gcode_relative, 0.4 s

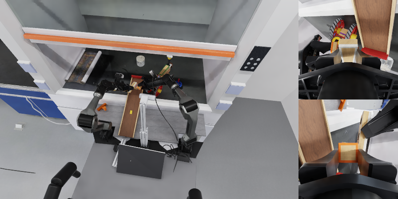R 290 90 184, 2 86 -52, -7 52 85, 31. L 265 161 184, 53 -61 -59, 41 80 -45, 31. Camera -461 -101 1108, 57 10 -82, 17 -98 1

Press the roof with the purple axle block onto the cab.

T1 G91 G1 X3.4 Y1.6 Z-1.6 A-0.2 B0.0 C-0.1 S15.3
T2 G91 G1 X0.6 Y0.9 Z0.0 A0.0 B0.0 C0.0 S16.0
